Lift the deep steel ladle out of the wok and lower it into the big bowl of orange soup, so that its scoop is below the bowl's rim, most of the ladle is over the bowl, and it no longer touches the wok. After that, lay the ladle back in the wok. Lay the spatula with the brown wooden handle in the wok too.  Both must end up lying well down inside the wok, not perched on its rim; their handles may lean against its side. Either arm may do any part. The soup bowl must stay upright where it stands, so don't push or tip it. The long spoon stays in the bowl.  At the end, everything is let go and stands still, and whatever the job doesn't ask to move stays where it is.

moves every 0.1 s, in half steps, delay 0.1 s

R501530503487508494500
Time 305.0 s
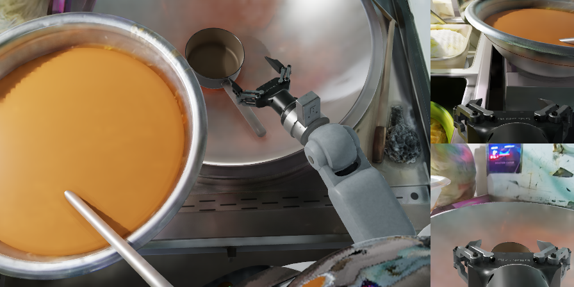C568 R518709386448526581584499555102e599704246 L392713260500558581600496503102e467680151

R500560504475516487500
R491566506472516484500e478512538
R490568508471516486500e496508559
R496542507483508489500
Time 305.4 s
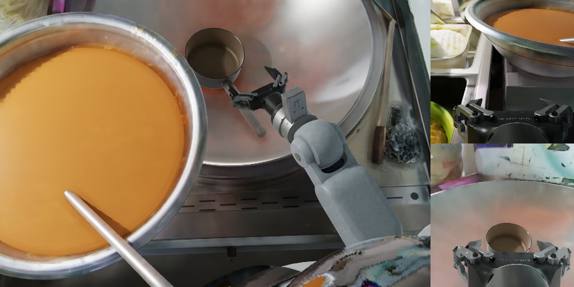C568 R518721387460545580589500545102e597705251 L392713260500558581600496503102e467680151

R493544507483504489500
R501564510475508487500
R504556512482504484500e576458630
R500552514485500483487e541460607
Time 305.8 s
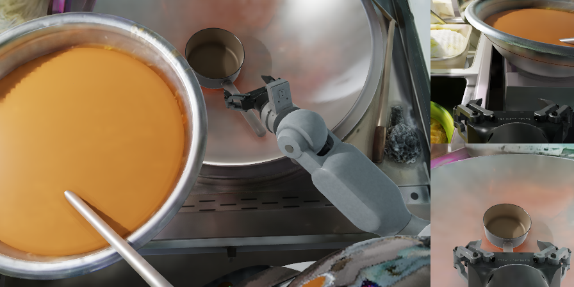C568 R518732388467559574592501540102e608701271 L392713260500558581600496503102e467680151

R496558514480498487487
R500552522481498488490
R505534515489500491500e512470562
R503526514493496493482e514470552
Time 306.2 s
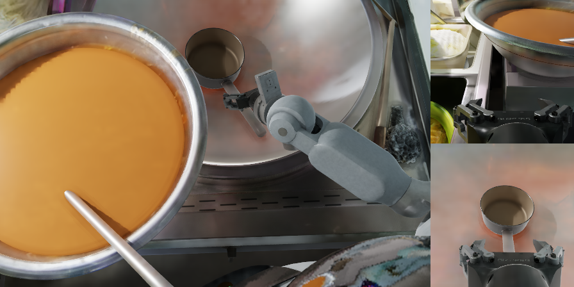C568 R517742390472570565592499540090e613695288 L392713260500558581600496503102e467680151

R500528514492492495482
R504526517492494497487
R502522511492496497500e510472540
R502520508495496497500e515466543
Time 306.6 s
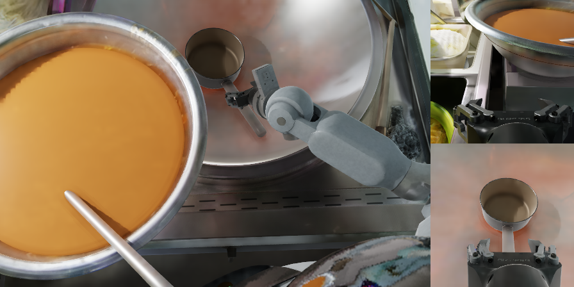C568 R516747391471575559590500544072e614691296 L392713260500558581600496503102e467680151

R505512515498496496500
R502516508495496497500
R502514508495496497500e507472533
R502514508e511466538
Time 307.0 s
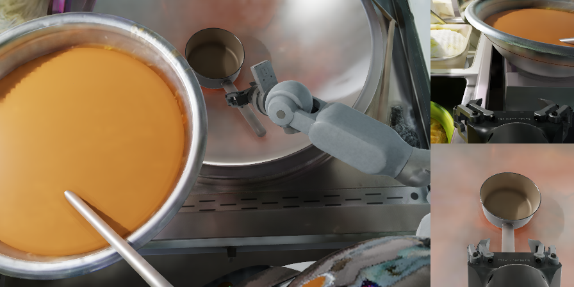C568 R516750392470577556588500547072e615687302 L392713260500558581600496503102e467680151

R507508512
R505506503
Re504490509
Re504490509
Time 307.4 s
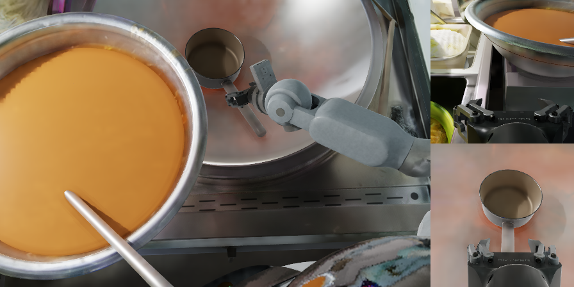C568 R516752393470578555588500548072e617683306 L392713260500558581600496503102e467680151

R502498504
hold
hold
hold
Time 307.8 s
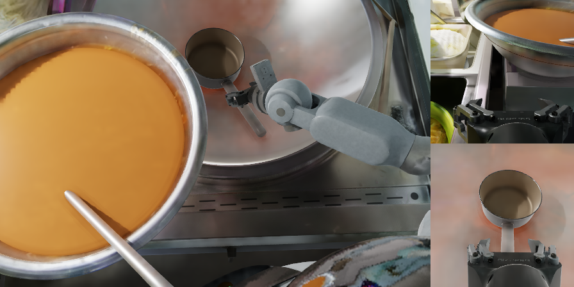C568 R516752394470578555588500548072e616682307 L392713260500558581600496503102e467680151

hold
R493526515497504501491
R486550529497508501491
R482560531498510499494e458506528
R488540519498506499500e476490530
R493528519
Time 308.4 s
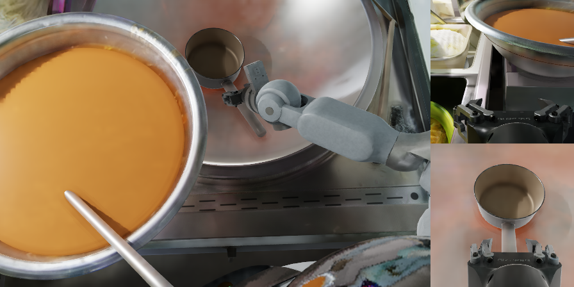C568 R513760398473579555590501543064e611684310 L392713260500558581600496503102e467680151

R492526523
R493530519
R495524516e484490521
R494518513e488486523
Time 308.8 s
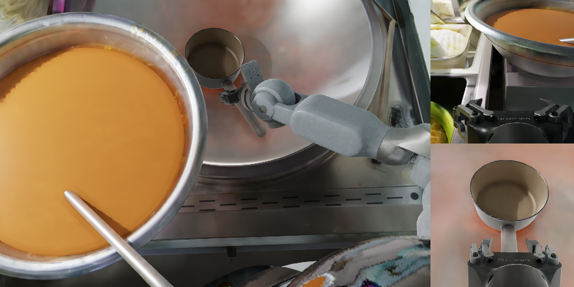C568 R512766402473579555590501543064e607683313 L392713260500558581600496503102e467680151

R496514514
R499510509500502500500
R497508505
R494510506e493490515
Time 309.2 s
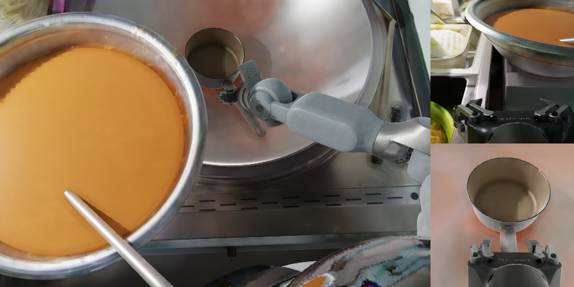C568 R511768404474579556591500542064e605682316 L392713260500558581600496503102e467680151

R494512510e493486519
R496510510
R500504507500500500460
R497502501500500500460
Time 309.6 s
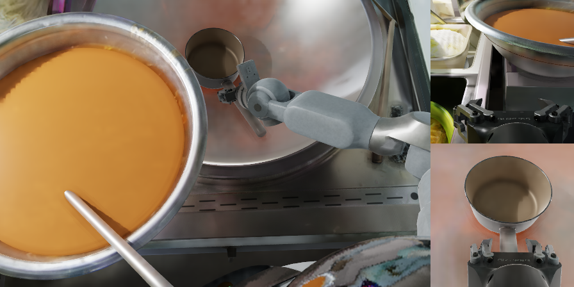C568 R511770405474579556591500542059e604680318 L392713260500558581600496503102e467680151

R497500501500500500460
R498500499500500500466
R498500499500500500472
R498500499500500500472
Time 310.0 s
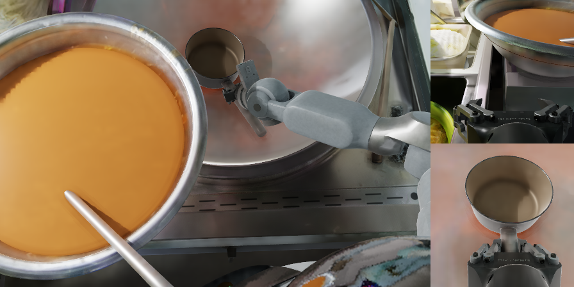C568 R511770405474579556591500542029e603680318 L392713260500558581600496503102e467680151

R498500499500500500472
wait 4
R493460503
R490420505
R480386516
R478378519504500505490
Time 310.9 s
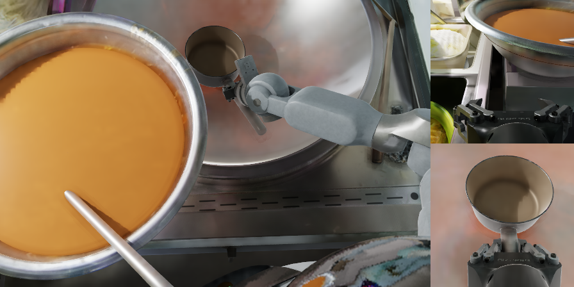C568 R510763404475580554591500542029e605678320 L392713260500558581600496503102e467680151

R479384515e515458529
R480386516e513450535
R488424516
R494466510
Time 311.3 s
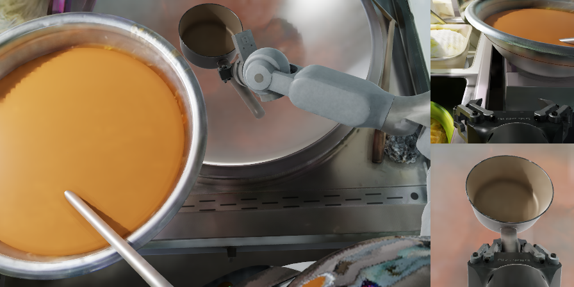C568 R507743407474580555591501541029e607672324 L392713260500558581600496503102e467680151

R502496501
R502496501
R499496502
hold
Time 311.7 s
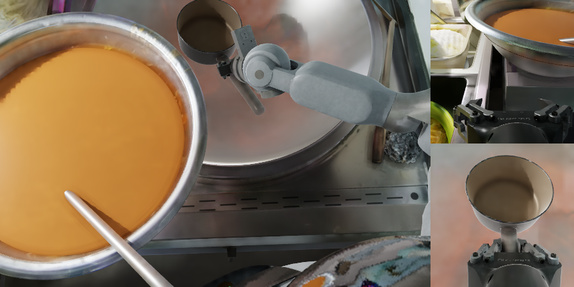C568 R507741407474579555591501542029e608670325 L392713260500558581600496503102e467680151

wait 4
R498454496503496499490
R496408491504494498490
R487374494506494499490
R484372495506494502490e514442530
R487378491506494502490e516434531
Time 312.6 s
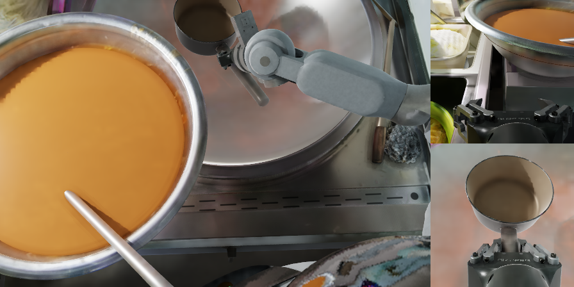C568 R506724405473579555589499545029e610666327 L392713260500558581600496503102e467680151

R494378494507494497490
R492380490507494497490
R489378491506494499490
R487380487506494499490e506408532
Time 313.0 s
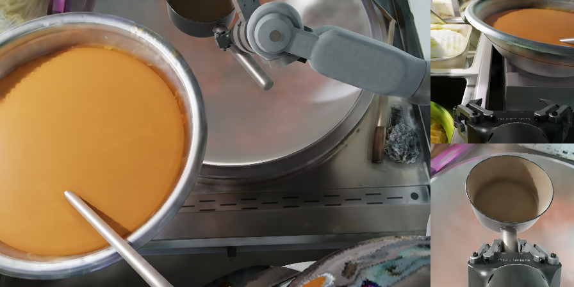C568 R505701402472578556588497548029e611654333 L392713260500558581600496503102e467680151

R484382485507494497490
R472390470507492497490
R462398459506492499490e479432525
R445414441503492499490
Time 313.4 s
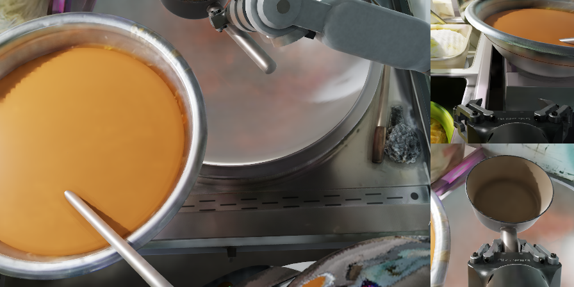C568 R501680397471577557586494551029e610639338 L392713260500558581600496503102e467680151

R439424435504492498490
R438452434503492499490e454446523
R445470441501494498490e462442518
R454480449501496498490
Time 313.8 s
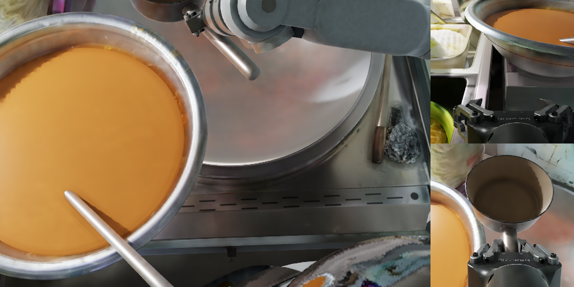C568 R490667385469577556583493555029e602629343 L392713260500558581600496503102e467680151

R470486469
R469496466500496500490e476458508
R461498456499498497490e463446510
R450492444499494497490
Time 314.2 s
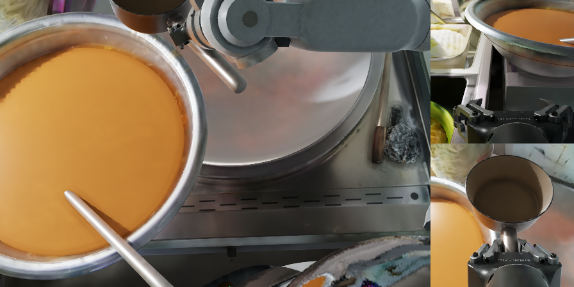C568 R482666376468577555582493556029e596622345 L392713260500558581600496503102e467680151

R468496465
R470498469e467456503
R462498459501500498490e456442502
R451494447501496498490
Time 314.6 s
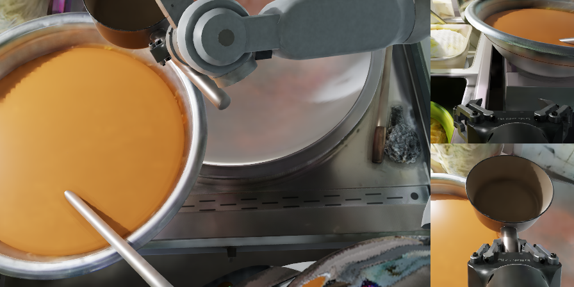C568 R475665367467578554581493558029e588615346 L392713260500558581600496503102e467680151

R470498469
R470500469501498498490e464456496
R462498459501498498490e452442493
R450494449
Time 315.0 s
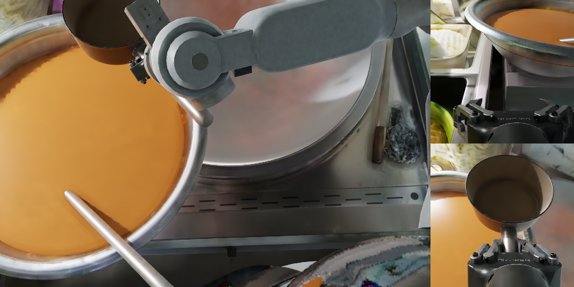C568 R467665358467578553580493560029e579607346 L392713260500558581600496503102e467680151

R470498473
R471508472497498498490e462460490
R464514463e450454485
R454514454498498496490
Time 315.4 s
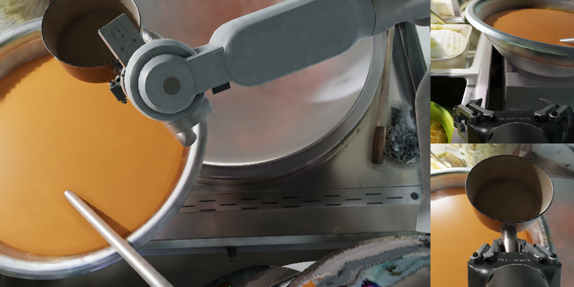C568 R460666350466579551578493562029e570601345 L392713260500558581600496503102e467680151

R472510473
R478524479496500495490
R476544475493500493490e455500493
R470560462491498492490e446506492
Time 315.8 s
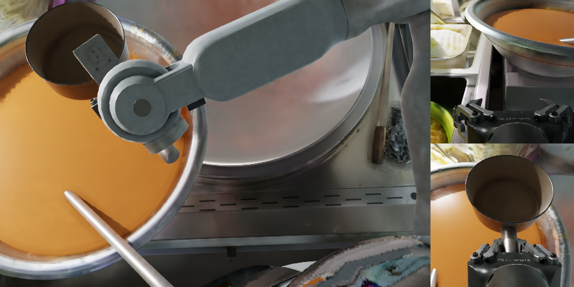C568 R453670342468581548577492564029e560598343 L392713260500558581600496503102e467680151

R482534484496500495490
R491542492493502496490
R493560493489502491490
R496574488488502490490
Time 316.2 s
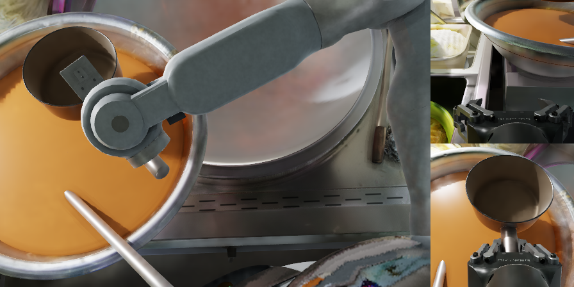C568 R450679337471585544576493565029e553600343 L392713260500558581600496503102e467680151

R494548494493502493490
R500540500494502494490
R500538500493500496490e492534505
R502540501494500494490e494536506
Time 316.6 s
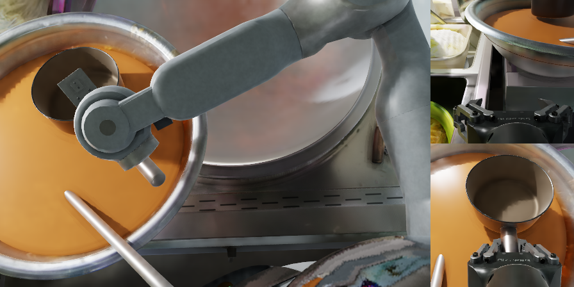C568 R449689335475589539575493565029e550605343 L392713260500558581600496503102e467680151

R502530501496502495490
R499522502
R499520502497502498490
R501520503
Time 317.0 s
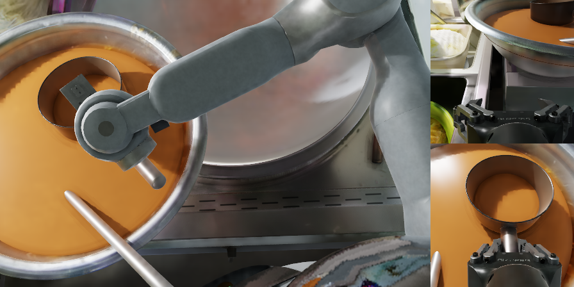C568 R449694335477590537575492565029e549610343 L392713260500558581600496503102e467680151

R501518503497500498490
R501518503
R501518503498502496490
R501512503e497518501
